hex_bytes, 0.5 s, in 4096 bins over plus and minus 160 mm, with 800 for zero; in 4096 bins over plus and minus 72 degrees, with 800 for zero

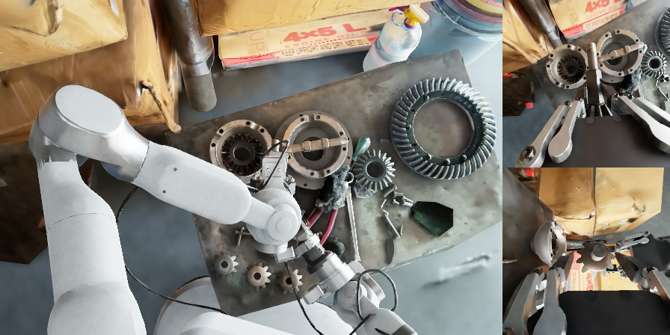R 43 1204 129, -59 0 80, 0 -100 0, 77. L 46 1202 174, 3 94 35, 100 0 -7, 25. Camera 1399, 0 99 16, 100 0 0

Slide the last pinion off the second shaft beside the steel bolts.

8017EA7F98067FD800C1480980B7FC7FD7F17FB94C
